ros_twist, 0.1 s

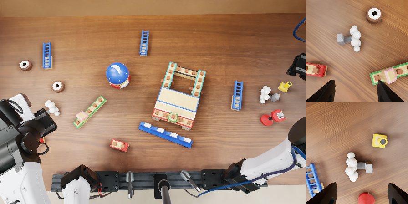R 348 -484 170, 20 -10 -98, -42 -91 1, 55. L 195 377 190, 48 30 -82, 53 -85 0, 43. Camera 61 29 780, 30 -1 -95, -2 -100 0

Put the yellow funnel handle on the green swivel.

right_twist: {linear: {x: 0.012, y: -0.046, z: -0.084}, angular: {x: 0.01, y: -0.02, z: -0.10}}
right_gripper: {position: 0.055}
left_twist: {linear: {x: 0.000, y: 0.000, z: 0.000}, angular: {x: 0.00, y: 0.00, z: 0.00}}
left_gripper: {position: 0.044}
